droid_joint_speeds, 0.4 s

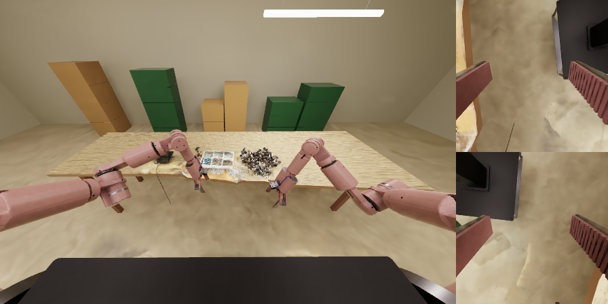R joints -54 67 76 -95 56 112 -54, 423 -223 138, -4 26 -96, 99 12 -1, 81. L joints -142 -89 137 -72 -51 87 35, 507 121 143, -3 -27 -96, -99 13 -1, 81. Torso joints 189. Base. Camera 56 -5 734, 79 0 -61, 0 -100 0

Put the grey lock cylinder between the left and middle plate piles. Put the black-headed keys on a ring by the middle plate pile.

[0.00, 0.00, 0.00, 0.00, 0.00, 0.00, 0.00, 0.01, 0.00, 0.00, 0.00, 0.00, 0.00, 0.00, 0.00, 0.01, 0.000, 0.052, 0.004, 0.000]
